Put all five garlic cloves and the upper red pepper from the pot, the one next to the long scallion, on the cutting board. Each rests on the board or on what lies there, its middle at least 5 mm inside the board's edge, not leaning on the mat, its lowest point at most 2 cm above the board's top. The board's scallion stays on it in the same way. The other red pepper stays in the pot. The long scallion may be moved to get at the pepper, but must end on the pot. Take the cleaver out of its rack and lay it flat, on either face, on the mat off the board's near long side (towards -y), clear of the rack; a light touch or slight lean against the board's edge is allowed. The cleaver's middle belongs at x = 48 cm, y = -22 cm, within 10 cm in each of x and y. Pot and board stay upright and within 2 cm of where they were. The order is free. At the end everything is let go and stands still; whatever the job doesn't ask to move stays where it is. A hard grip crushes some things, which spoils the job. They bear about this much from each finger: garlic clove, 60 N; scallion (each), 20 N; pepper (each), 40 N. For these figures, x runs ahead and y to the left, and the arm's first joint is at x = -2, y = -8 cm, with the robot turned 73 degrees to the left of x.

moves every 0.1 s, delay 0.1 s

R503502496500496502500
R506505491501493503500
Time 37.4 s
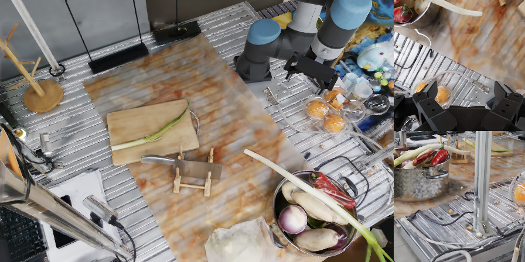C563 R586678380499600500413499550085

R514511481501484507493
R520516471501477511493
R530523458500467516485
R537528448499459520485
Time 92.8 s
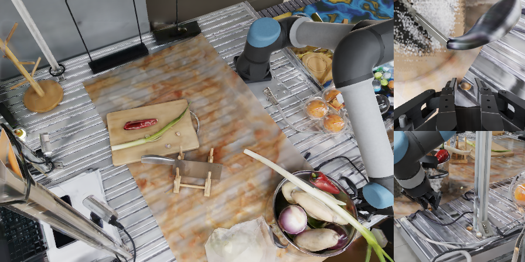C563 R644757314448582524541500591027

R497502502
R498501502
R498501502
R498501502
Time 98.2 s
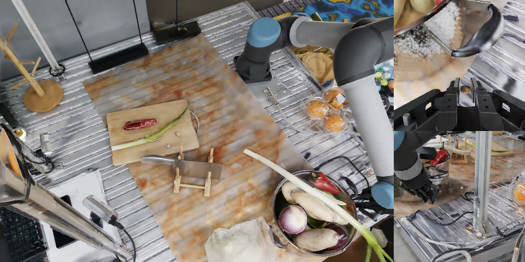C563 R646750313448582525542500591016

R508495497
R505499498
R504502499
R503503499
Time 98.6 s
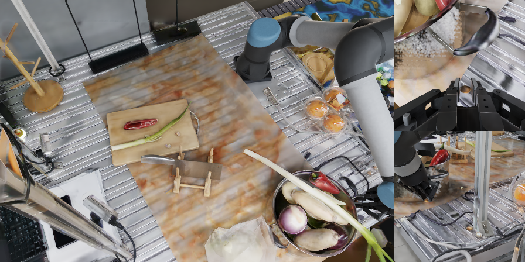C563 R648747312448582524542500591016

R503504500
R503503500
R502503500
R501502500
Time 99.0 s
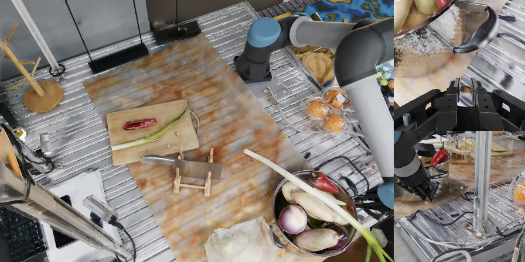C563 R649747312448582524542500591016

hold
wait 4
R503492498
R507486496
R514468493501500499490
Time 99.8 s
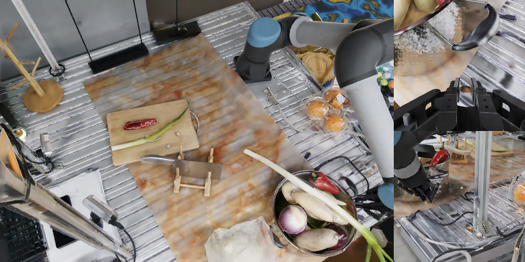C563 R649748311447582524542500591016

R520453490503500499490
R523440489505500498490
R524432488506500497490
R512434496506500497490
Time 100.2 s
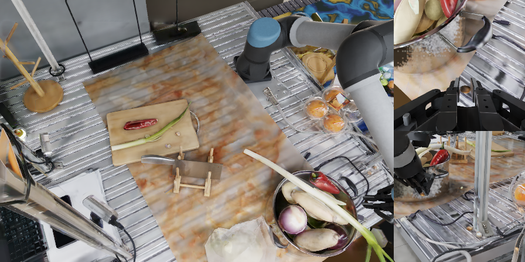C563 R653738309448582526542498591016

R501439504505500498490
R477450521504500498490
R456459535503500499490
R436468548
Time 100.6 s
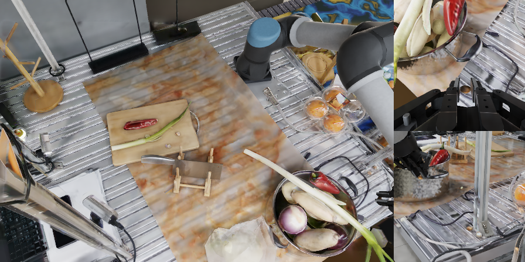C563 R654724310450581529542493591016

R423477557
R414485563
R409491567499500500490
R407497568
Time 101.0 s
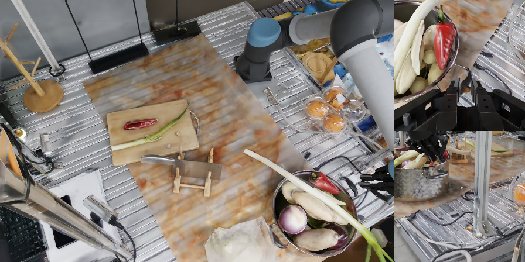C563 R638718322450581530542492591016

R406500569497500501490
R405503569
R405505570497500501490
R405507569497500501490
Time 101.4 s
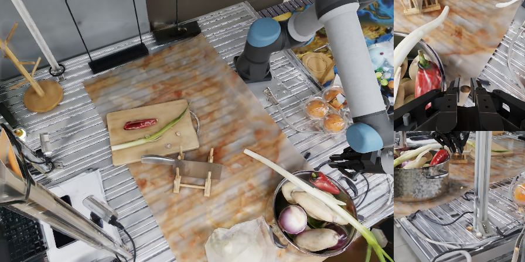C563 R616718339450581529541493591016

R405508568
R404509566497501501490
R403510564
R401511560
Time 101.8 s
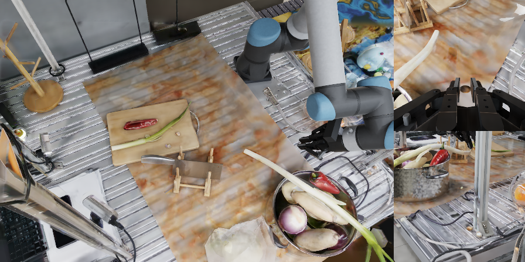C563 R594720355449582527541495591016

R400512558498500501490
R398514553
R396515549497500501490
R394516542
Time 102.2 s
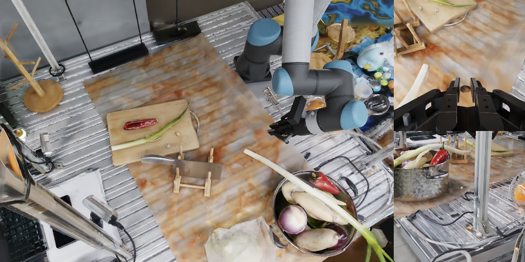C563 R570724369449582526542497591016

R392518536
R391519525
R390521516
R391523501
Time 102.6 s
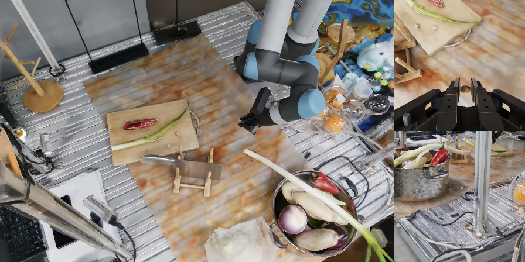C563 R545728378448582525542499591016

R392526488
R394530478
R395533471
R403536469
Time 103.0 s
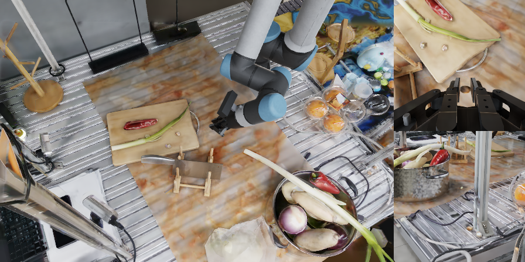C563 R519734376448582524542499591016

R410539469
R428539474
R444538480
R462532487
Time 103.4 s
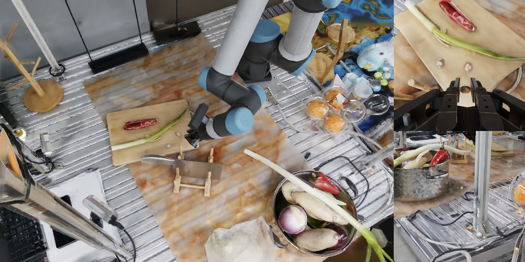C563 R498743370448582525542499591016

R475527492
R486518496
R492511498
R495506499499500500514
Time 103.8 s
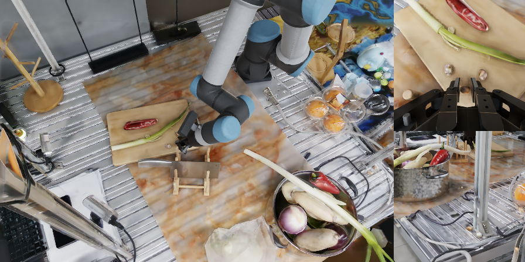C563 R491750367448582525542499591016

R497502500499500500513
R498501500499500500513
R498500500500500500513
R499500501500500500508
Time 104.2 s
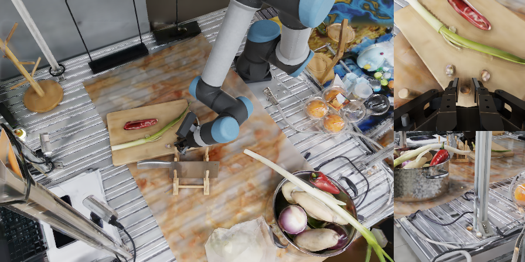C563 R490751367448582524542500591025

hold
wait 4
R506494498
R511489496
R521473491
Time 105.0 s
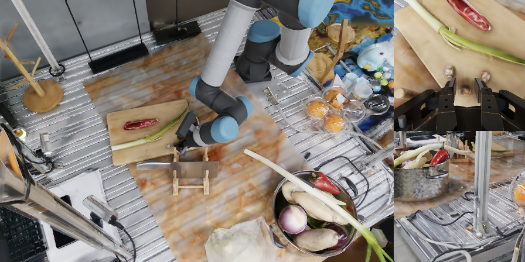C563 R490751367448582524542500591029

R529458487499498500500
R542441479497492497500
R552429473495487494500
R562421468493479489500
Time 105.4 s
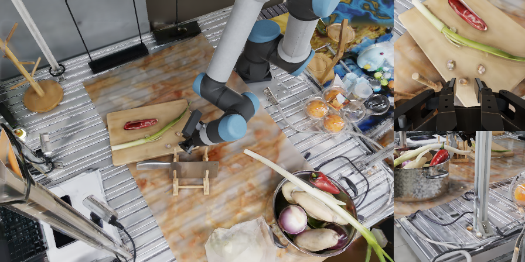C563 R496743364448583523540500592029

R568418465492474486500
R578422465493469483500
R586428466494466481500
R595438468496464480500
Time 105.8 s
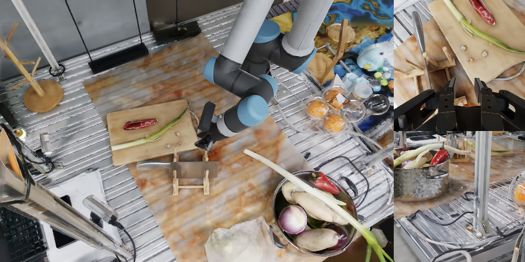C563 R512725356455589508522502598029

R602446471498463479500
R607456473500463478500
R611463476502462478500
R614470478505463479500
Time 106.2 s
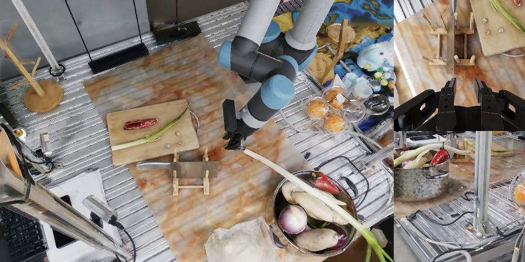C563 R535712348471595495492503600029

R616474480507463480500
R617479482509463481500
R617483484510463481500
R617489485512463482500
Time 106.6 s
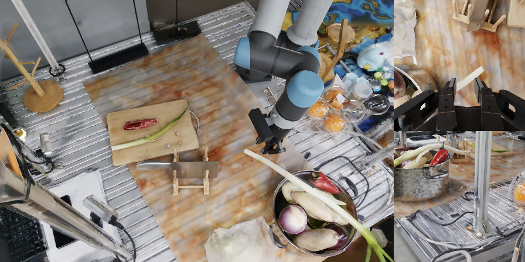C563 R562706342490599494463502593029

R618494486513463483500
R618501487514462484500
R617506488516462485500
R617513489517461486500
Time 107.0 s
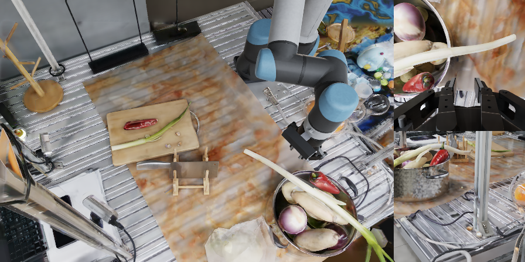C563 R589705338505600503436501577029

R616519490518461487500
R614526491518461489500
R612532492519461490500
R610539493519461492500
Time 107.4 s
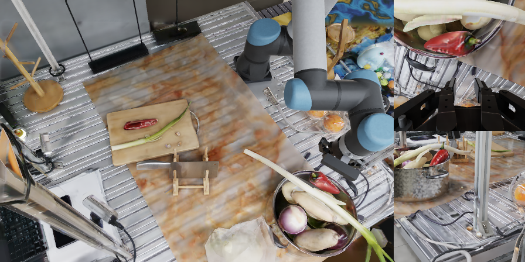C563 R616709334512597520415500553029

R607545494519461493500
R605551496519462495500
R603555497520462497500
R600559499520462498495
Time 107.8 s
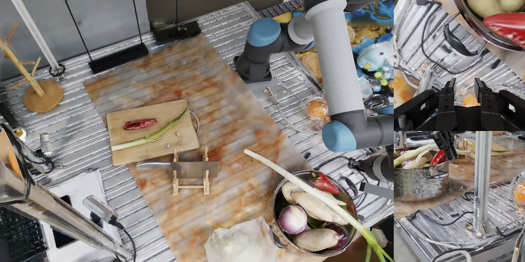C563 R641719332509592539403500523029

R598562501519463500495
R588562505517466501495
R579561508516469502490
R559552511512476502500
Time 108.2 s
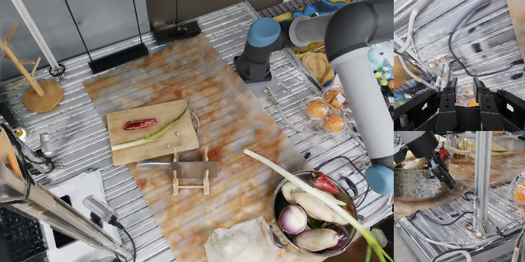C563 R664733331496584554400500493024

R541544514509483501500
R525531511505489501500
R514520509503494501504
R508511505501497500505
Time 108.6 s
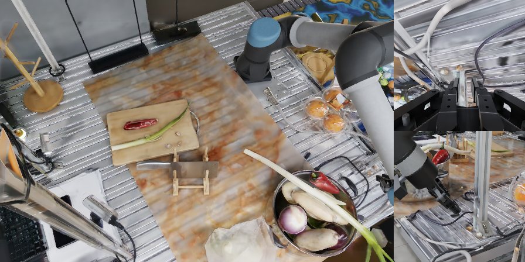C563 R675744333486579559403500477019

R505506503501498500505
R504503502500499500505
R503502501
R502501501
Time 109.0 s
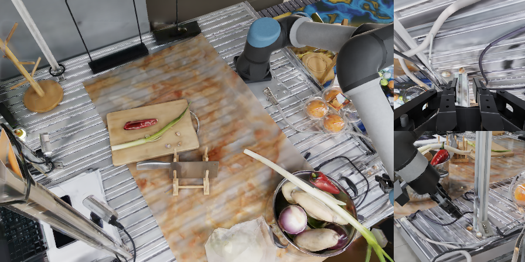C563 R677746334485579560403500475024

hold
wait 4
R499504504
R498509508
R496518516
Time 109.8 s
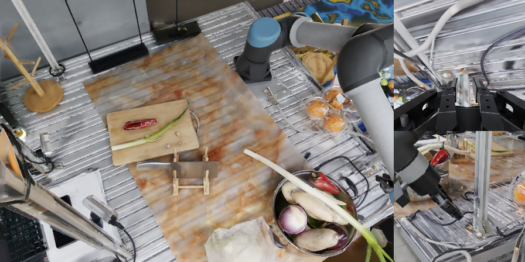C563 R677747334484579559403500475024

R495524523
R495524524
R495522523
R496518518
